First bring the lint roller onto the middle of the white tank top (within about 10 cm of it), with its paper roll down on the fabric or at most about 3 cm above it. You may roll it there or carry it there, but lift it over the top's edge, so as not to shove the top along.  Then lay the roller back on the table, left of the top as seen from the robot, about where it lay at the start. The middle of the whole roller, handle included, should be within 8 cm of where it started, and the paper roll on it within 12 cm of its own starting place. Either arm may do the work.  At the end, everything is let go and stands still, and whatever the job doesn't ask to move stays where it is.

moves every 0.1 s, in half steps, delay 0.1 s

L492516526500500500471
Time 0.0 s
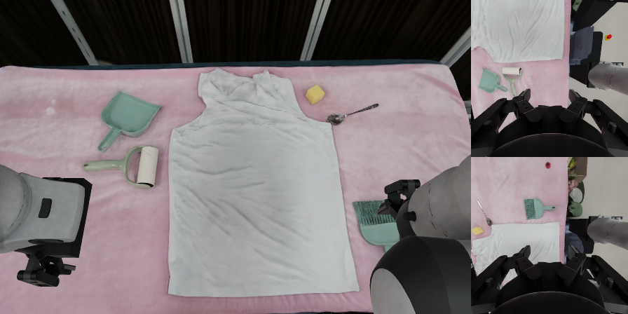C567 R560635271501600498501498400085e560550154 L436637273502600498499498400085e435550156

L486530549500500500471
L484534551500502500474
L478546562498502500484
L471552573496502501493
L467556584
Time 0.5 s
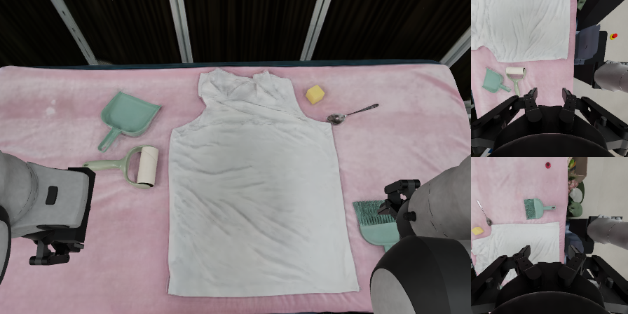C567 R560635271501600498501498400085e560550154 L435641279502600500499500400056e434547163

L469548570
L469550572496504503500
L470554576
L467558582
L470550568
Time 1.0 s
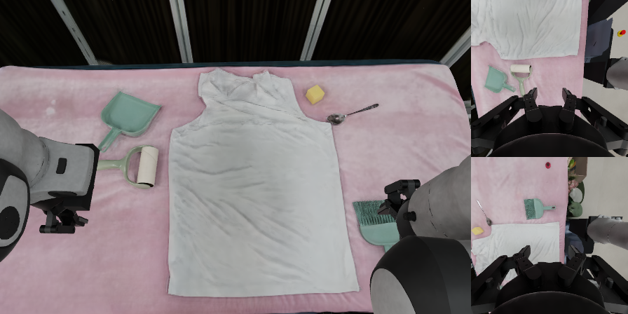C567 R560635271501600498501498400085e560550154 L431649291502600500499500400056e434543179

L469554570
L469558574
L468564580498504502500
L472554567
L472560567
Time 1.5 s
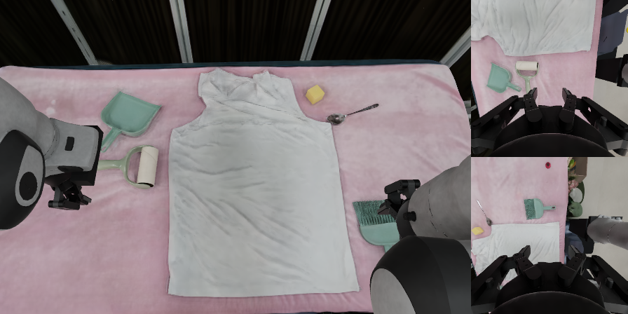C567 R560635271501600498501498400085e560550154 L427658303501600500498500400056e434542196

L473564571
L470570578498504502500
L476560565
L476566565
L476570567500504500500
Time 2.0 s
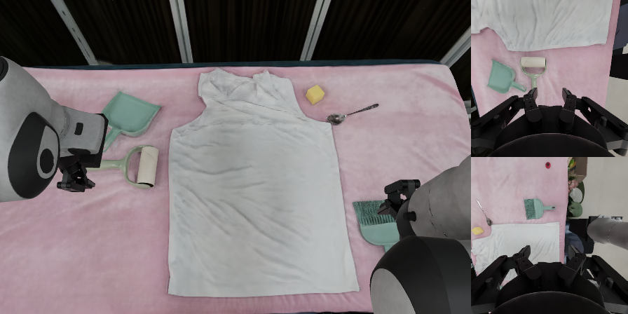C567 R560635271501600498501498400085e560550154 L424668314500600500497500400056e433545212

L475574569
L477566560
L480564552
L485558545
L488550538
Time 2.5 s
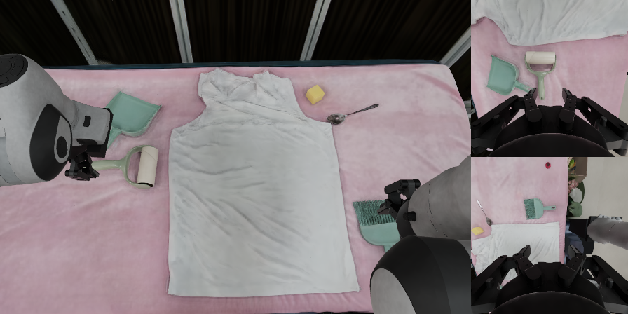C567 R560635271501600498501498400085e560550154 L421678323499600500496500400056e433550225

L489544534
L491538530
L492532526
L492530524
L493528521
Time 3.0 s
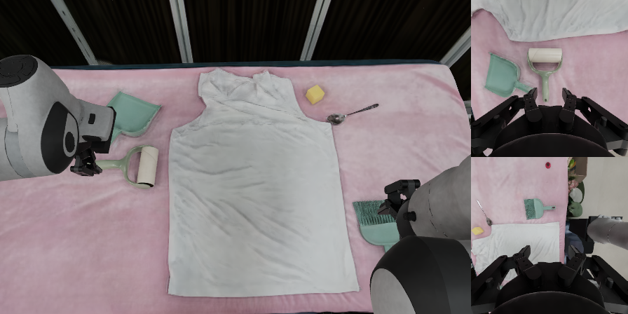C567 R560635271501600498501498400085e560550154 L419684327499600500496500400056e432553232

L493528519502502498500
L493528519
L494524515
L496518513
L496514511
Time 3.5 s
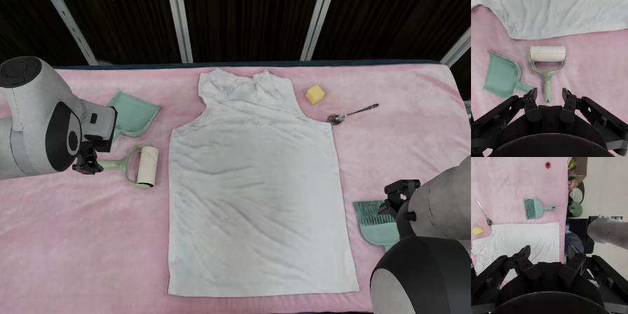C567 R560635271501600498501498400085e560550154 L419687329499600500495500400056e432555234

L497512509
L497510509
L497512507
L497510507
L499508504
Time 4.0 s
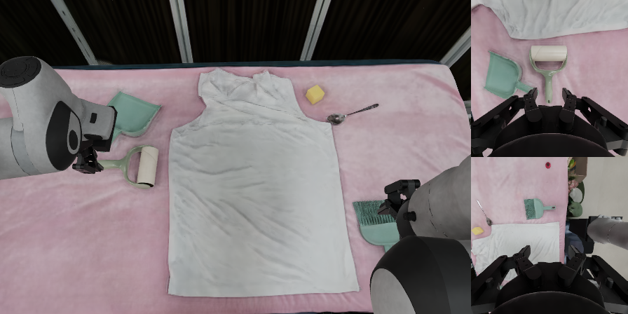C567 R560635271501600498501498400085e560550154 L418688329500600500495500400056e432555235

L501504504
hold
hold
hold
hold
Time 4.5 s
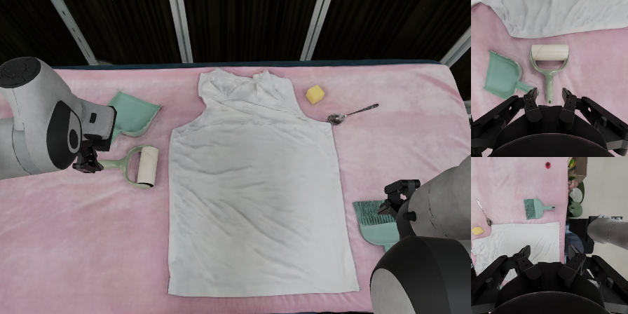C567 R560635271501600498501498400085e560550154 L418689330500600500495500400056e432556237

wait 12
L500524502
L499546504
L499550506
L499560506
L499560508
L500554510
L498548511
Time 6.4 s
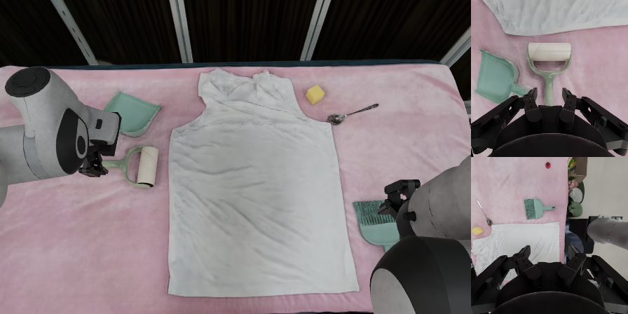C567 R560635271501600498501498400085e560550154 L419696330500600500495500400056e432559240

L498538512
L498532512
L498528514
L498528514
L496530515
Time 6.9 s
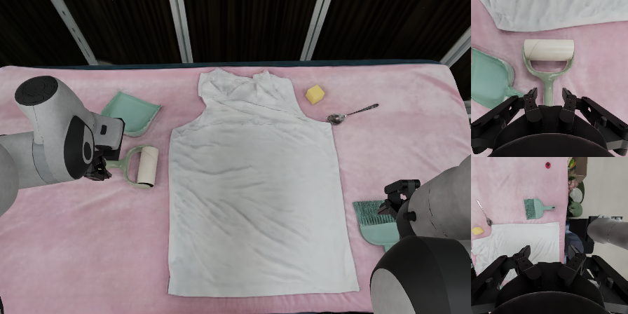C567 R560635271501600498501498400085e560550154 L419701330500600500496500400056e431561243

L496530513
L496524513
L498518512
L498514514500500500460
L498512514500500500460
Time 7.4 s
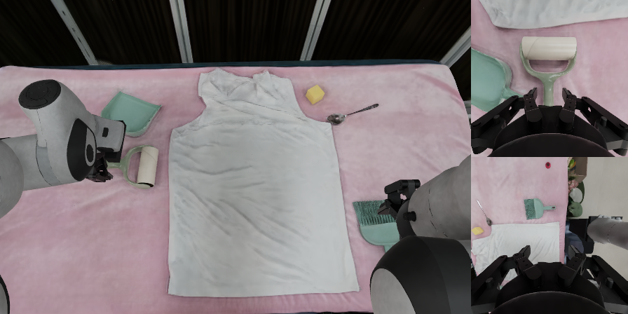C567 R560635271501600498501498400085e560550154 L419704330500600500496500400055e431563245

L498510512500500500460
L499510508500500500460
L499508506500500500466
L500508502500500500472
L500506502500500500472
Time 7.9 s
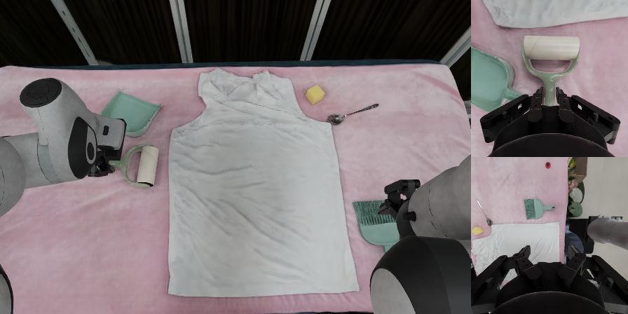C567 R560635271501600498501498400085e560550154 L418704331500600500496500400028e431563246

L500506502500500500472
L500506502
L500506502
L500506502
L500506502
L500506502
L500506502
L500506502
L500506502
L500506502
L500506502
L500506500
L500506500
L500476500
L500446500
L520408499
L539374494
L567376485
L588394478
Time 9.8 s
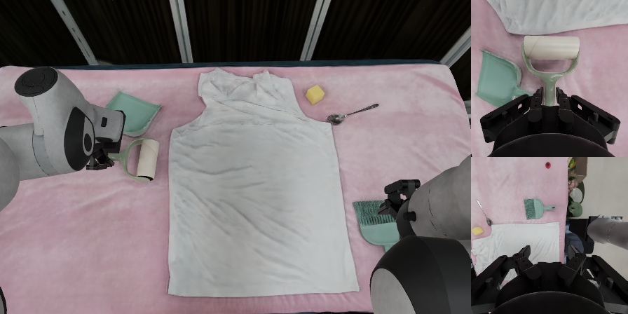C567 R560635271501600498501498400085e560550154 L421697334501600501495501400028e432561243

L598420470
L572452466
L567470463495498505490
L565478461495498507490
L575478464497498507490
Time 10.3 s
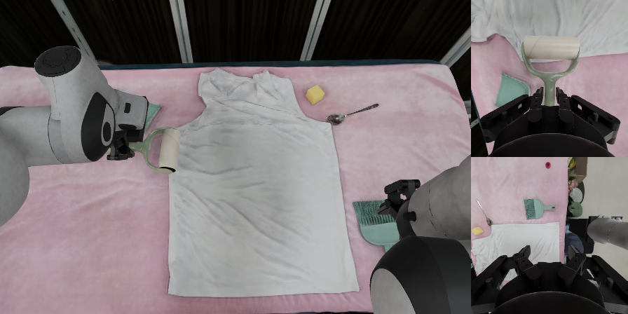C567 R560635271501600498501498400085e560550154 L437687335503600501495501400028e436557237

L559476466497498507490
L566476467497498507490
L568476467499498506490
L576476468499498506490
L556476471499498506490
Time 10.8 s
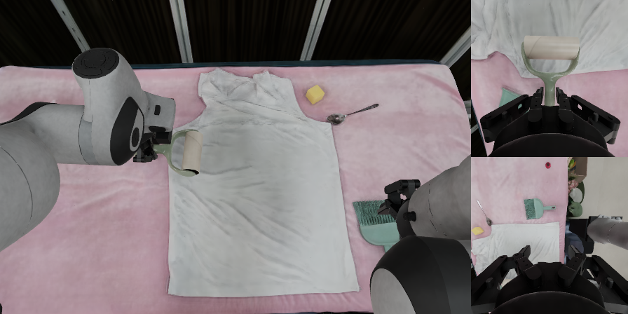C567 R560635271501600498501498400085e560550154 L451687333502600501495501400028e440557237

L560476472499498506490
L565476475499496506490
L575476476499496506490
L558476481499498506490
L562476482499498506490
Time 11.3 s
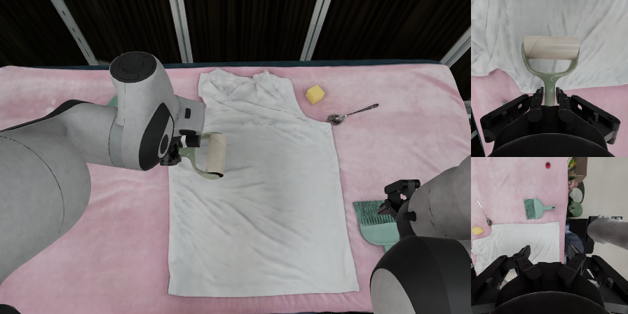C567 R560635271501600498501498400085e560550154 L466687331503600501495501400028e444557237

L565478486499498506490
L575482486497498507490
L557484489497498507490
L561492490497498509490
L564500492499498508490
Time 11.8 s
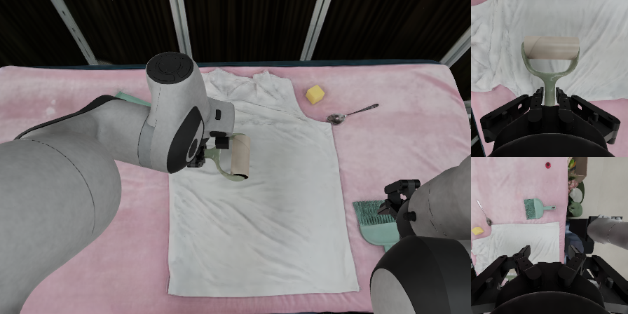C567 R560635271501600498501498400085e560550154 L480685330503600501494501400028e448557236

L576504492499496508490
L558502493499498508490
L552518494499498508490
L544532497499498508490
L540542498499496506490
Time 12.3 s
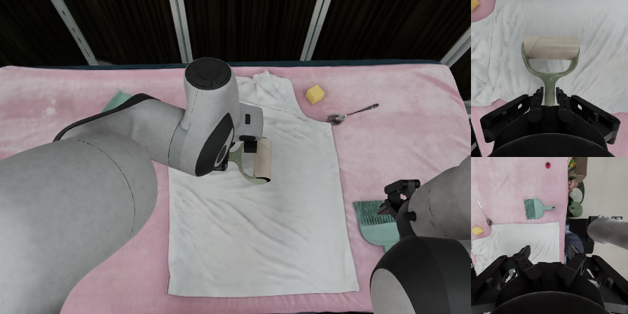C567 R560635271501600498501498400085e560550154 L494688328503600500494500400028e453560239

L535538501501498506490
L523536502503498506490
L509530505503498506490
L501524506503498506490
L497518507505498505490
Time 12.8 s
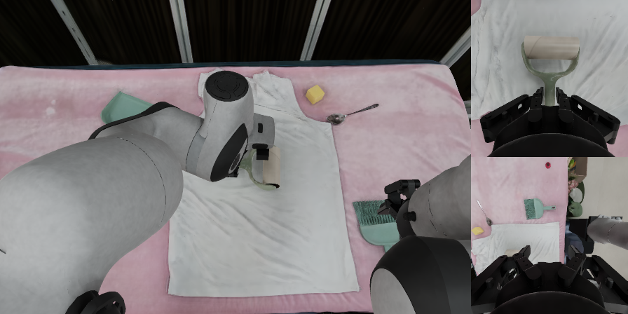C567 R560635271501600498501498400085e560550154 L499698327503600498495498400028e456565243

L497512507505498505490
L497510505505498505490
L495508505505498505490
L495508505505498507490
L495508505505498507490
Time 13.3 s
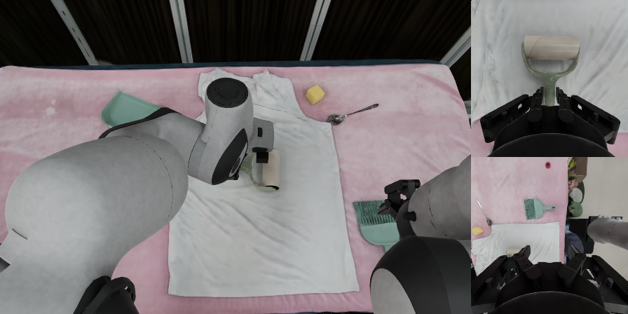C567 R560635271501600498501498400085e560550154 L499702328503600498495498400028e457567246

L495504505503498508490
L495502505503498506490
L495502505503500506490
L494502503503500506490
L494502503503500506490
L494502503503500506490
L494502503503498506490
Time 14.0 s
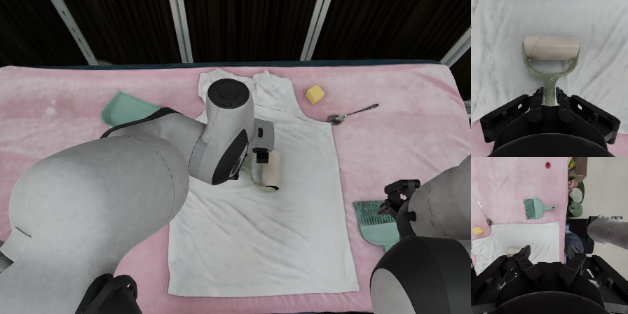C567 R560635271501600498501498400085e560550154 L499703328502600499495499400028e457568246

L494502503
L494502501
L496502501
L496502501
L496502501
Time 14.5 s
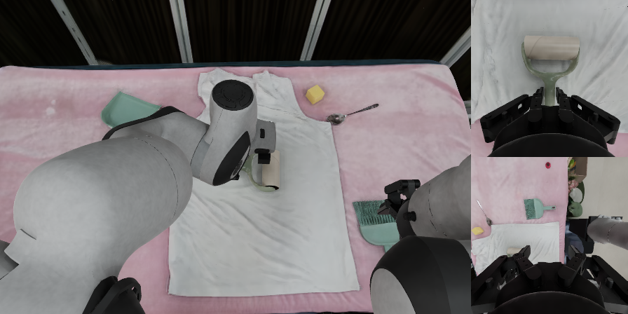C567 R560635271501600498501498400085e560550154 L499703328500600500495500400028e458568246

L496502501
L496472501
L496440501
L471406499
L450376494
L423382486
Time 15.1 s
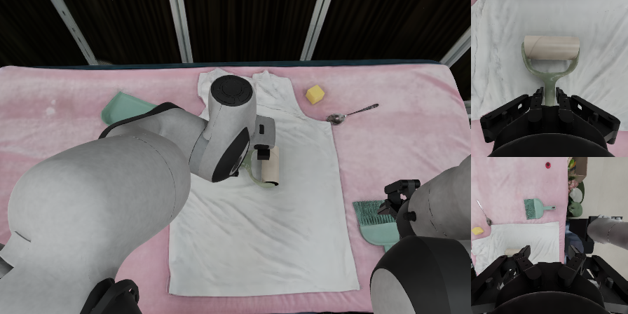C567 R560635271501600498501498400085e560550154 L498699330500600501497501400028e457567245

L405400479
L392426471496504499490
L419452462496506499490
L423466460495506497490
L425472459495506497490
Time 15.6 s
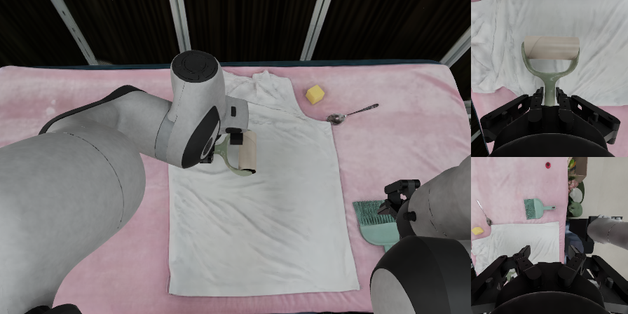C567 R560635271501600498501498400085e560550154 L482688333498600502498502400028e451560239

L415472463495506497490
L434470468497504494490
L430470471499504494490
L428470471499504494490
L418470471499506492490
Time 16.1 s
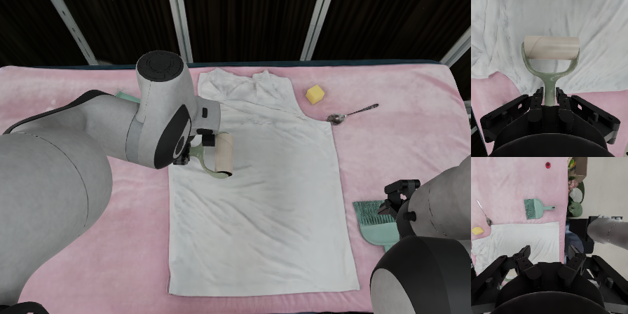C567 R560635271501600498501498400085e560550154 L468688332497600500498500400028e447558238

L439472471499506492490
L435472472501504492490
L431472473501504494490
L423472472501504494490
L441472473501504494490
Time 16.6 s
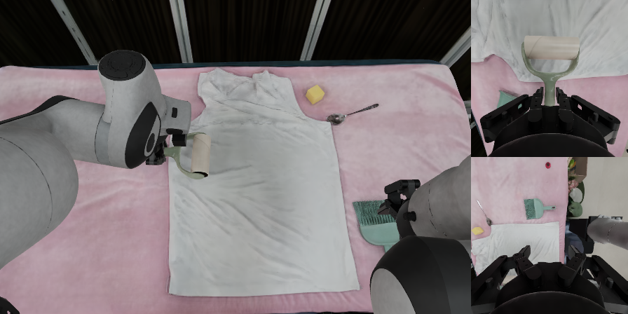C567 R560635271501600498501498400085e560550154 L453688332497600499498499400028e442557237

L437472474501504492490
L435474474501504492490
L425474474501506492490
L443474475501504492490
L441480475503504491490
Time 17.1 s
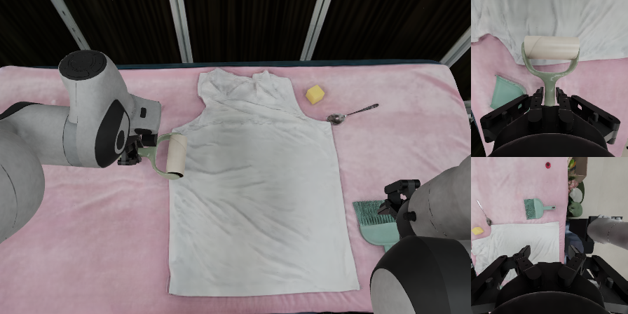C567 R560635271501600498501498400085e560550154 L438687331497600499498499400028e438556236

L439488475503504493490
L429494477503506493490
L448492476501504494490
L456512479501504492490
L465532483501504492490
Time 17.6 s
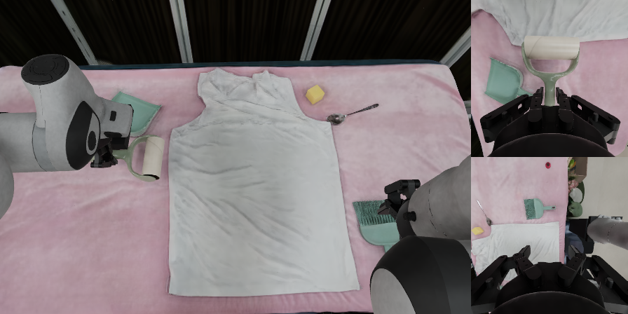C567 R560635271501600498501498400085e560550154 L424689330497600499498499400028e434556237

L470546487501504492490
L476544488501504494490
L488540490501504494490
L499532492501504494490
L507524495503504493490
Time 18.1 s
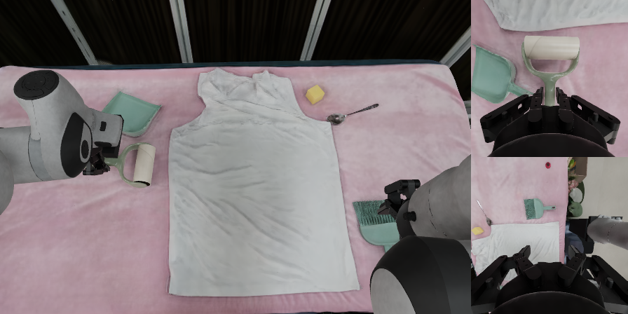C567 R560635271501600498501498400085e560550154 L418698329497600499498499400028e432560241

L510518496503504493490
L510512496503504493490
L510508496501504492490
L510506496501504492490
L510506498501504492490
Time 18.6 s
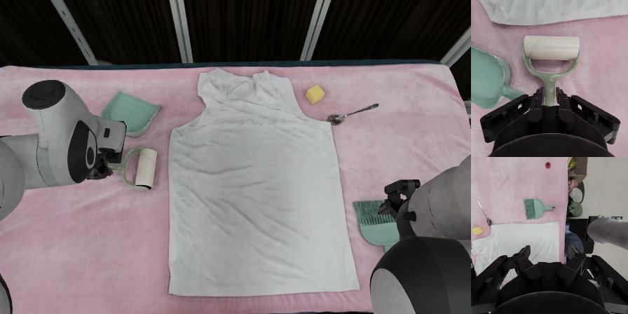C567 R560635271501600498501498400085e560550154 L418703329497600499497499400028e432562244

L510508498501504494490
L510508496501502494490
L510506496501502494490
L510504498501502494490
L510504498501502494490
L510504498501502494490
L510504498501502494490
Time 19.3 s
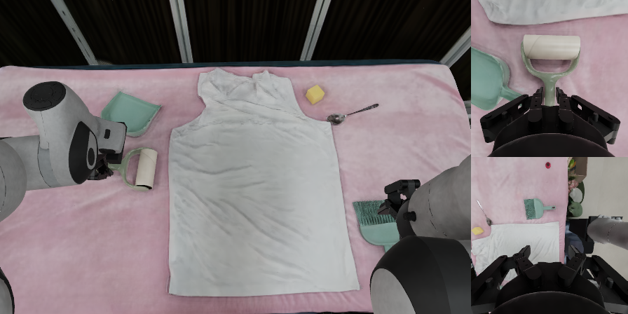C567 R560635271501600498501498400085e560550154 L418704329497600499497499400028e432563245

L510504496501502494490
L510504496501502494490
L510504496501502494528
L510504496501502494528
L510504496501504494528
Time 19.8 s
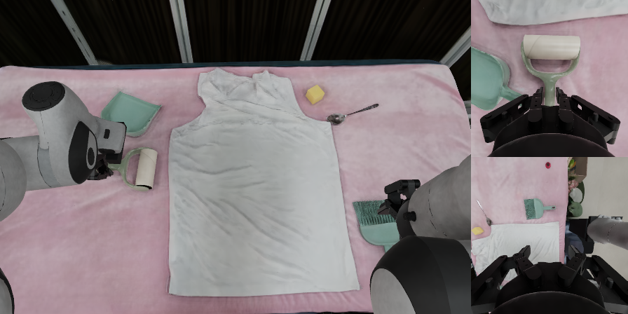C567 R560635271501600498501498400085e560550154 L418704329497600500497499400032e432563245

L510500496501504494521
L506494497501502496512
L504490499
L502488498
L502490498
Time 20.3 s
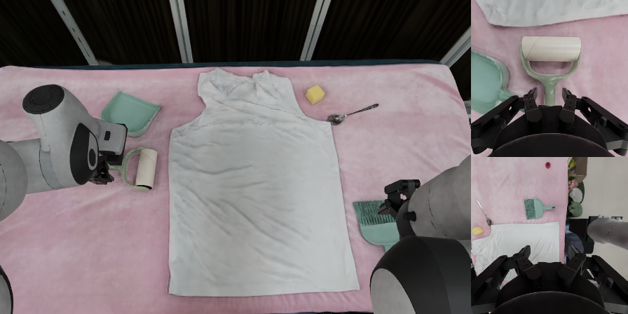C567 R560635271501600498501498400085e560550154 L419706329500600500496500400056e431563246

L502490498
L501490496
L501492496
L501494494
L501498492
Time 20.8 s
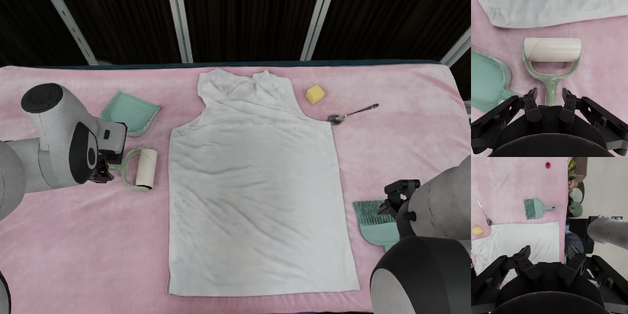C567 R560635271501600498501498400085e560550154 L419705329500600501496501400056e431563245

L501472492
L501446494
L501410494
L499384494
L499372492498500500529
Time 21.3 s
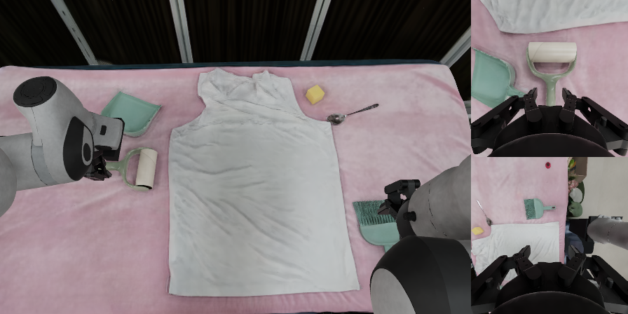C567 R560635271501600498501498400085e560550154 L419698330501600501496501400056e431560241

L496372488498500502529
L494392487496500503526
L492414485497500505517
L490452487497500505508
L488480490495500505500
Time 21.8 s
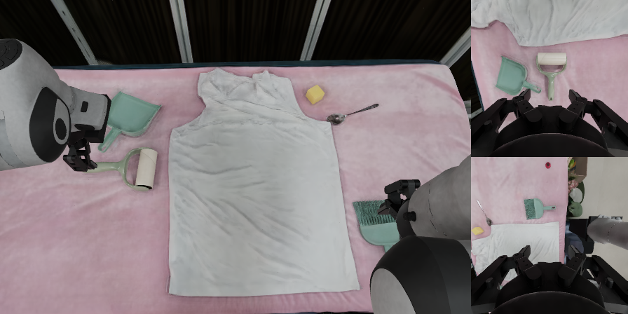C567 R560635271501600498501498400085e560550154 L420676330502600502495502400085e432552229

L488500490495498505500
L487508492495498505500
L487508494497498505500
L488506498497498505500
L490504500497498505500
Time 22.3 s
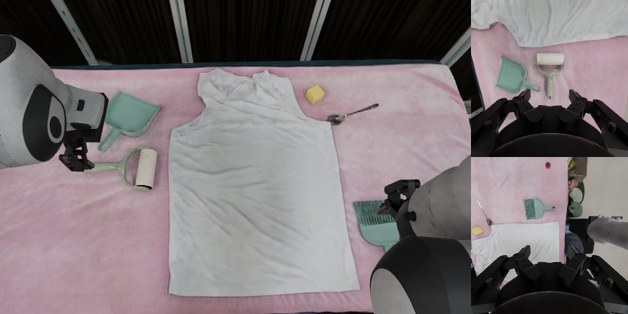C567 R560635271501600498501498400085e560550154 L420674328502600501495501400085e432550227

L494504501
L499502504
L503502506
L503502508
L503502508
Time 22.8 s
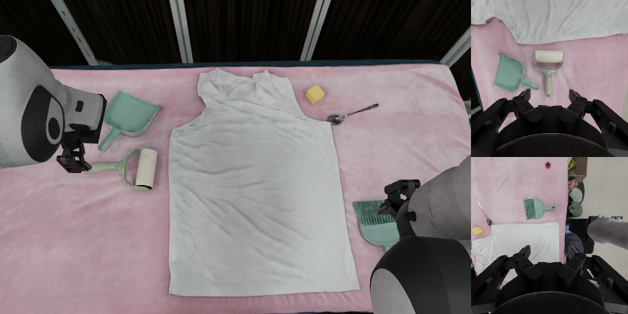C567 R560635271501600498501498400085e560550154 L419674328500600500496500400085e432550227

L501502506
L499502506
L497502505
hold
hold
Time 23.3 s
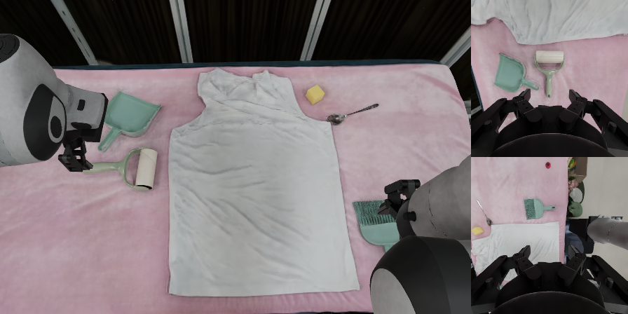C567 R560635271501600498501498400085e560550154 L419674328500600500496500400085e432551227

hold
hold
hold
hold
hold
